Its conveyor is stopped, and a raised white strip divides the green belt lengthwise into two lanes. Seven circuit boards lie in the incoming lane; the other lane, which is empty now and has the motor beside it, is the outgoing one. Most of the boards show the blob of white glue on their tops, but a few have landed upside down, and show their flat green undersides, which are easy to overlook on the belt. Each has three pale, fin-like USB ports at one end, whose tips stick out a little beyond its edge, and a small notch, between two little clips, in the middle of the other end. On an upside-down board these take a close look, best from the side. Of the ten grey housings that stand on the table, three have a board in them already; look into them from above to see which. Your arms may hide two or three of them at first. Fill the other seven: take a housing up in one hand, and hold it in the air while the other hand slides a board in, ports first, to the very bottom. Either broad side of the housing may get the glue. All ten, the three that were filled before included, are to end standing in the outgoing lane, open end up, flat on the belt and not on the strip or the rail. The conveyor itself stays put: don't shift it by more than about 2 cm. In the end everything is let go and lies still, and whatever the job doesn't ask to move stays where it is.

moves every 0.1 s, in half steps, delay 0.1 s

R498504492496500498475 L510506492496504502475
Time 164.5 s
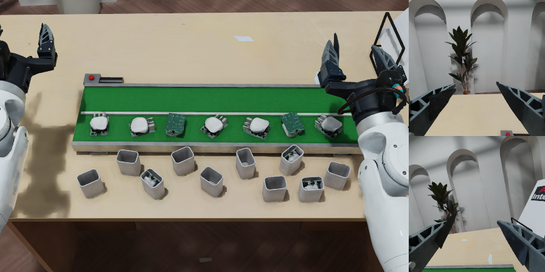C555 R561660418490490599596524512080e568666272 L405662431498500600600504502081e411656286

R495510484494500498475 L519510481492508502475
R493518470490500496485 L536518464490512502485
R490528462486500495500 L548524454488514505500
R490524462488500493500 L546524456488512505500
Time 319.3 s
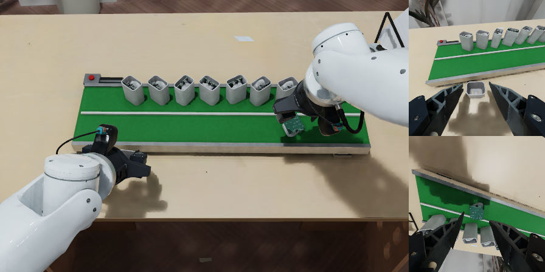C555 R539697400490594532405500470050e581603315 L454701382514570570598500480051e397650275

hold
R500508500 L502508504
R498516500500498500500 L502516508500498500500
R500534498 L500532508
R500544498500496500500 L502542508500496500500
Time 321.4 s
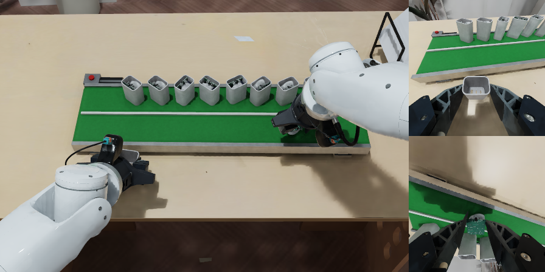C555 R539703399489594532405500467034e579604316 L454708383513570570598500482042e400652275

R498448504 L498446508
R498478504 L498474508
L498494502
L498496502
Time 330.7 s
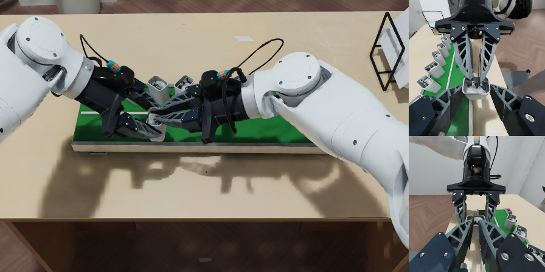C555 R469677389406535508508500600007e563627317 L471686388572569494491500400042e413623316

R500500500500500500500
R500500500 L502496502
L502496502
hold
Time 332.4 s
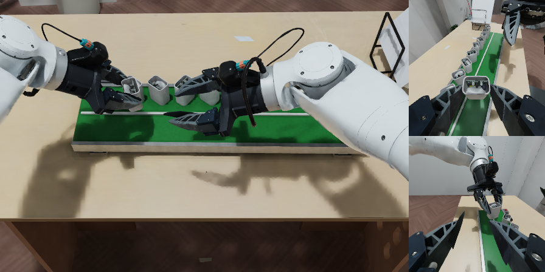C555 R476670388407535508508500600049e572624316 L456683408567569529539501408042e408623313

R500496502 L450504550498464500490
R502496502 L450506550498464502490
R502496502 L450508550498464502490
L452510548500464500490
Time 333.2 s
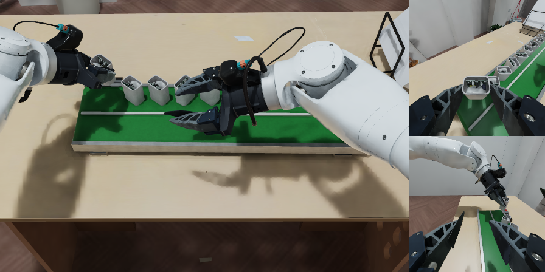C555 R477670388406534508508500600049e572624315 L440690427544568559580500440042e409628312

L502546492498482500490
L498538492498490502490
L498534496
L500532496498498500490
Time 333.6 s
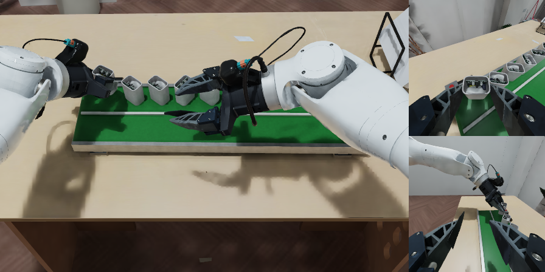C555 R477670388406534508508500600049e572624315 L441696426538568562585500447042e410632310

L496530496
L496526494
L498526494
L496522494
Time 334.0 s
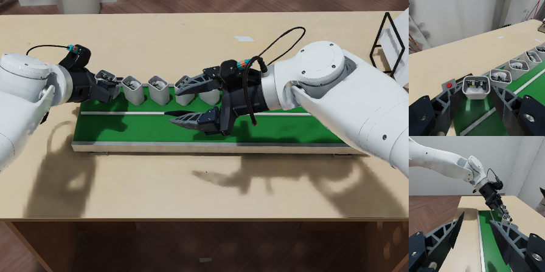C555 R477670388406534508508500600049e572624315 L441700426538568562585500448042e412633310

L496522494
L496522494
L498518494
L496514494
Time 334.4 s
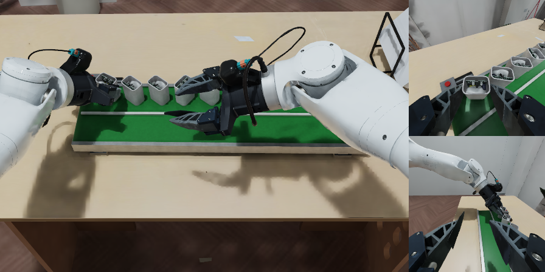C555 R477670388406534508508500600049e572624315 L441702426538568562585500448042e413634311

L496510496
L496510496
L498508496
L496506496
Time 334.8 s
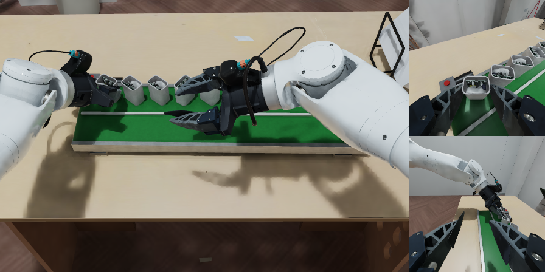C555 R477670388406534508508500600049e572624315 L441703426538569562585500448042e413634311

L496504496
L498504498
hold
hold
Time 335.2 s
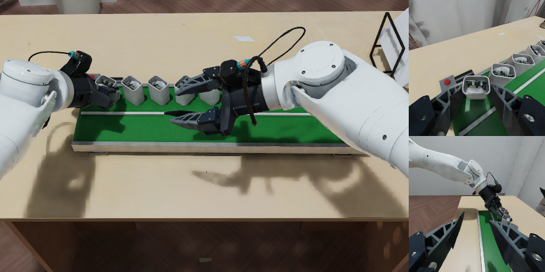C555 R477670388406534508508500600049e572624315 L440703426538569562585500448042e413634310

hold
hold
L500502498500500500514
L500500498500500500510
L500500500500500500509
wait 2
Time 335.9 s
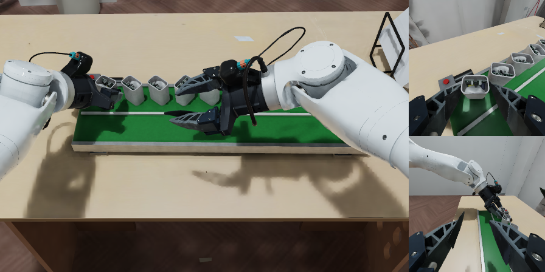C555 R477670388406534508508500600049e572624315 L440704426538569562585500448051e413634310

hold
L500484500
L500470500
L498442502
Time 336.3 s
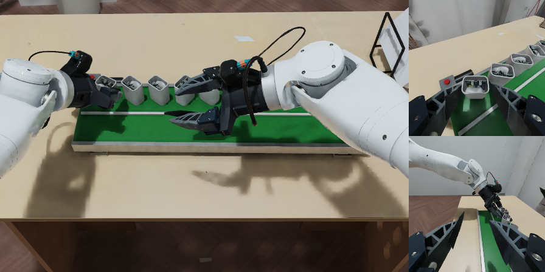C555 R477670388406534508508500600049e572624315 L440701425538569561585500448051e411633310

L498420502
L492396500502500500509
L486388495502500500509
L473382489502500500505
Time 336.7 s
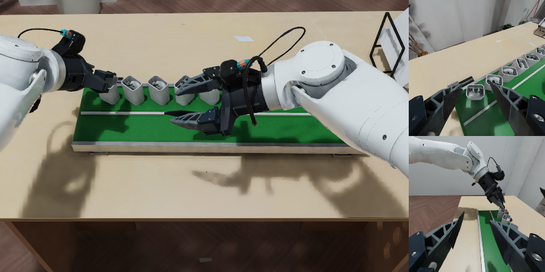C555 R477670388406534508508500600049e572624315 L439684424538570561585499448059e404629307

L467384484
L469418485
L473454487
L486510491
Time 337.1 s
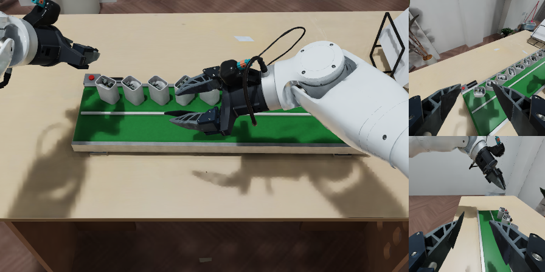C555 R477670388406534508508500600049e572624315 L434668421537569561585500448059e398624304

L494536496
L498544496
L498536496
L498532498
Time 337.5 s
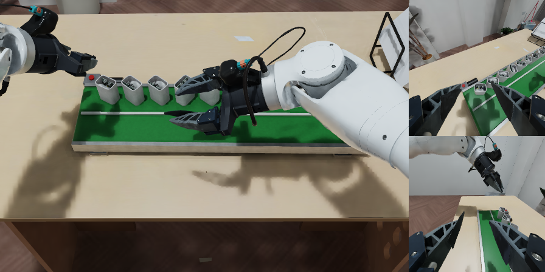C555 R477670388406534508508500600049e572624315 L433673421538569562585500448059e397625303

L500532498
L500520500
L500516500
L498516500
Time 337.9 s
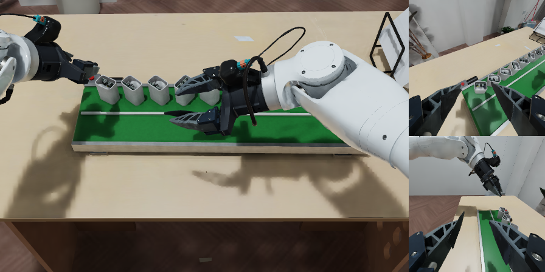C555 R477670388406534508508500600049e572624315 L433677421538569562585500448059e398627303

L498520498
L500518498
L500518498
L500518500
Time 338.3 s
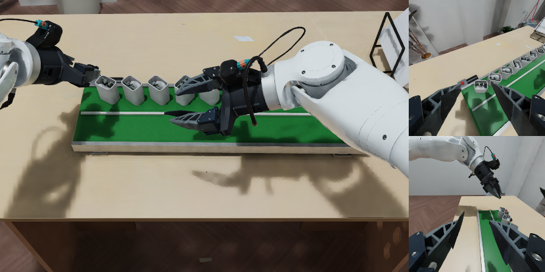C555 R477670388406534508508500600049e572624315 L433680421538569562585500448059e398627303

L498514500
L500508498
hold
hold
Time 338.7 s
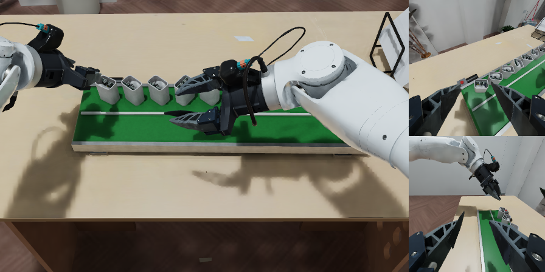C555 R477670388406534508508500600049e572624315 L433682421538569561585500448059e399628303

hold
hold
hold
hold
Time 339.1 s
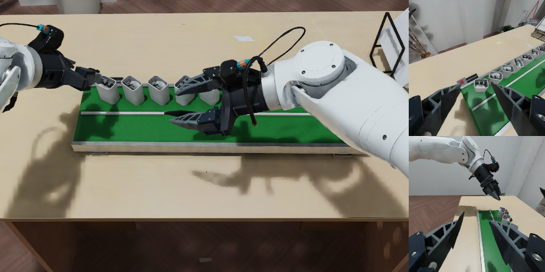C555 R477670388406534508508500600049e572624315 L433682421538569561585500448059e399628303

hold
hold
hold
hold
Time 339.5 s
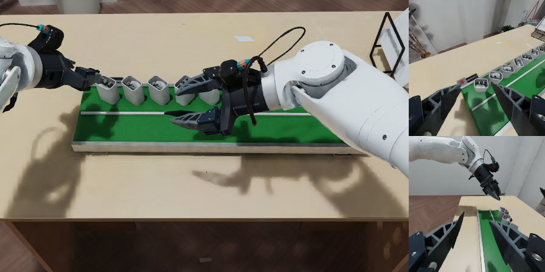C555 R477670388406534508508500600049e572624315 L433682421538569561585500448059e399628303

hold
hold
hold
hold
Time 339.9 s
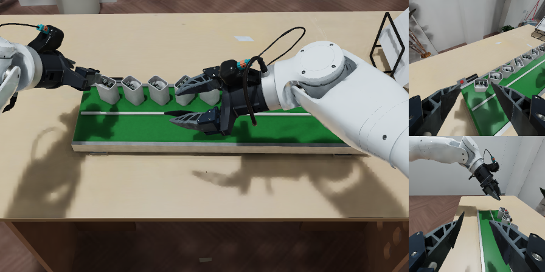C555 R477670388406534508508500600049e572624315 L433682421538569561585500448059e399628303

done
